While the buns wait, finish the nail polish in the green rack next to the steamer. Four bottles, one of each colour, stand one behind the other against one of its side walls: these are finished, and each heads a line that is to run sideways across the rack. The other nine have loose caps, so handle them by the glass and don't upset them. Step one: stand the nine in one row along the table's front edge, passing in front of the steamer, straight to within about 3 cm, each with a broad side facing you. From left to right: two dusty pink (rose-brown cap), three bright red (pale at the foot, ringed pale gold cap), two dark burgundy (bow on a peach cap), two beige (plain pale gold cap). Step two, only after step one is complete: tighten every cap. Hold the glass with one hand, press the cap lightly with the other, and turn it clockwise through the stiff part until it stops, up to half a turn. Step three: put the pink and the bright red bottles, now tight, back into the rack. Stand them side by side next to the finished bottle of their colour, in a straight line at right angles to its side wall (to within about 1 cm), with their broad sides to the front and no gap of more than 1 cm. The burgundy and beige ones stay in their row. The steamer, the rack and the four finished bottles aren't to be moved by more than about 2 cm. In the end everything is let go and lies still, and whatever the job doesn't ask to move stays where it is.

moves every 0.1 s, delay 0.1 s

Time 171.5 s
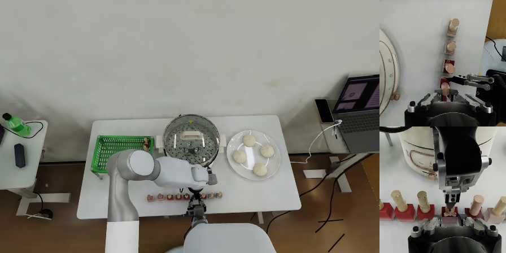C560 R512833331494570571600501507031e598772238 L512822333502600499512499401015e454678319

L500500500500500500490
L500500500500500500490
L501500500500510500490
L500499500500505500490
hold
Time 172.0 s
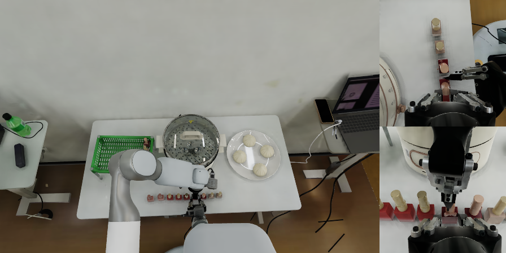C560 R512833331494570571600501507031e598772238 L512822333502600499491499400015e456677319

hold
Le506496499
Le506496499
hold
hold
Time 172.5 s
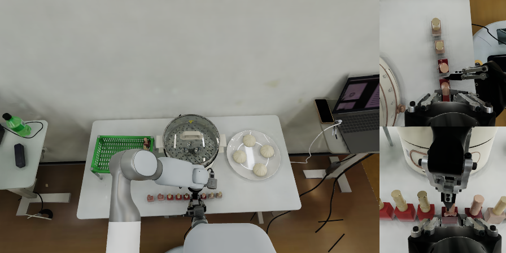C560 R512833331494570571600501507031e598772239 L512822333502600499491499400015e457676319

hold
R500500500500500500514 L501500500500500500521
R500500500500500500509 L501500500500500500521
R500500500500500500506 L501500500500500500518
L500500500500500500506
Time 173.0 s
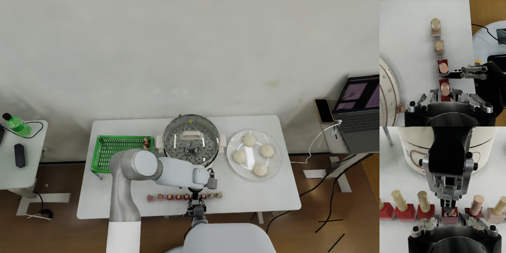C560 R512833331494570571600501507039e598772239 L512822332502600499491499400032e457676319

hold
hold
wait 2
R501498498 L506500500500496498500
R501496495 L512500500500491497500
R501496492 L514501499500490496500
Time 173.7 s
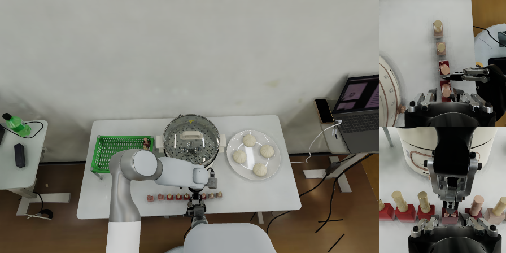C560 R512832331494570571600501507039e598772238 L514821333504600500496500400035e456676319

R501497490 L515501498500490495500
R501497490 L514501497500489495500
R502497491 L515501496499490496500
R503498492 L515501495499490496500e499507501
R505498492 L515501498500490495500
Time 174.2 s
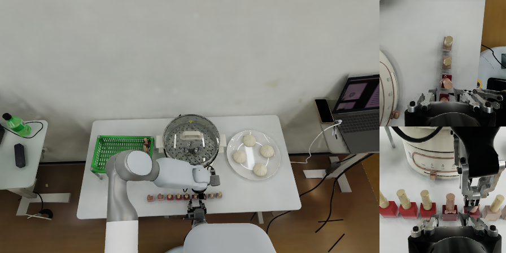C560 R512829328494570571600501507039e599771236 L522821333512599502517500401035e452682319

R507499494500501499500 L509501498500487497500
R509500495 L503501496499483499500
R509501497 L501501496499482500500
R511501498 L501501496499482500500e498505500
R511501500499501500500 L501501496499482500500e499504500
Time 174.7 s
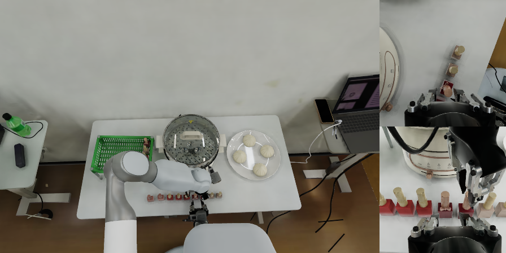C560 R516829326495570571600501506039e601770235 L523822333513599506546500411035e449685319

R511501500499502500500e503498492 L500500497499483500500
R511501500e502498492 L502500497499483499500
R510502498 L502501498500482499500
R511501499500501499500 L501501497500482500500
R511501499 L501501496499482500500e489518499
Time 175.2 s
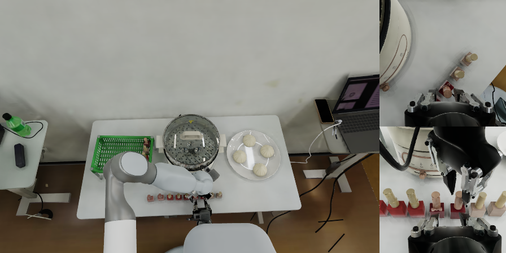C560 R519829327496570571600501504039e603769233 L523822334511599510570500429035e448688319

R510502500 L502500497499482499500e486522499
R510502501 L503501495499482499500
R509503503 L502501496499482499500
R507504504 L502501497499482499500e488525497
R505506506 L501501497499482499500e486530496
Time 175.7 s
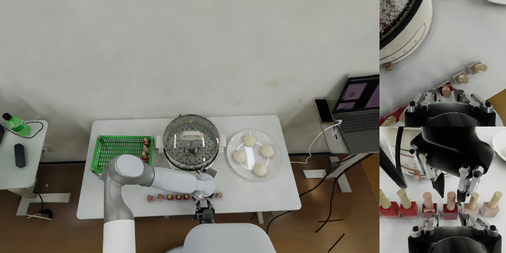C560 R523829327497570571600501504039e606768233 L522821333507599514590500456035e445695319

R504506508 L504501495499482499500
R503503506 L503500496499490499500
R502503505 L503500497499491499500e494518497
R500504506 L501501499500486500500e493522495
R501503506 L503502497499488499500
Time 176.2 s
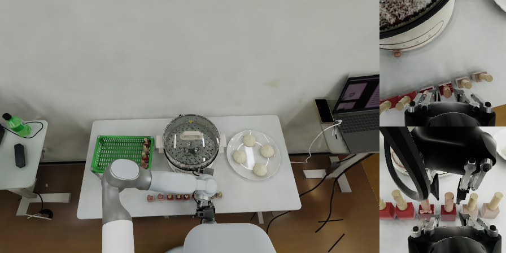C560 R524831330497570571600500504039e606768234 L521821333503599515598500480035e441704318

R500503506 L502501497499489499500
R500504507 L500500499500485500500
R501503506 L501501499500489500500e497515496
R501501504 L503501498499496499500e497512497
L501501498
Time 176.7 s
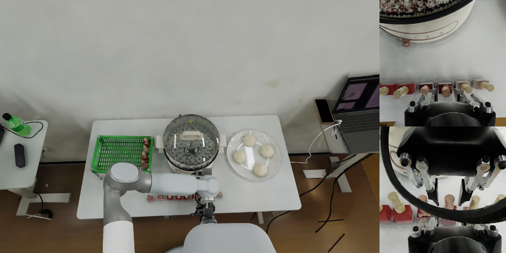C560 R524833332497570571600500504039e605768235 L522822332500599515600500500035e440710316

hold
hold
hold
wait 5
R500500500500501500478 L500500500500500500464
R500500500500501500478 L500500500500500500464
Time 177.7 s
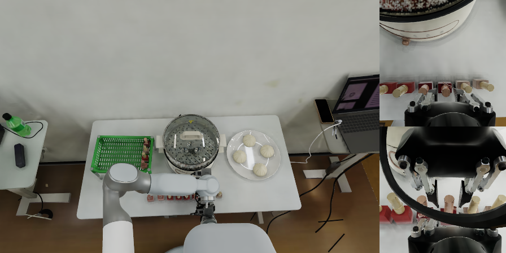C560 R524833332497570571600500503036e605768235 L522822332501599514600499501030e439711316

R500500499500500500485 L500500500500500500476
R501500499500500500487 L499501500500500501485
R501500499500500500487 L499501500500500501485
R501500499500500500487 L499500500500500500485
hold
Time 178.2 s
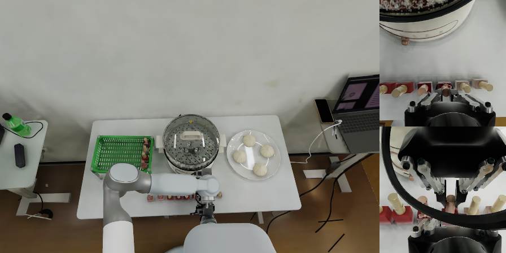C560 R524833332497570571600501503031e605769235 L522822332501599514600499501016e440711316

hold
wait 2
L500500501500509500490
L500502501500517500490
L499503502501519500490
L499503501501519500490
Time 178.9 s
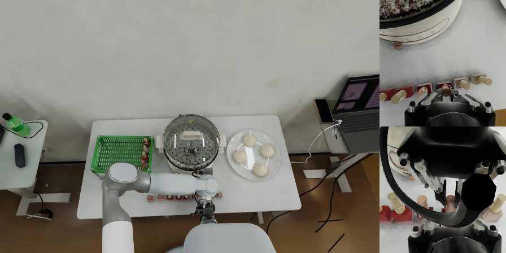C560 R524833332497570571600501503031e605769235 L523822332504599514599498485016e439710316

L498503501501519501490
L497502501500519501490
L497500501500519501490
L497500501500519500490
L498501501500520500490e506477504
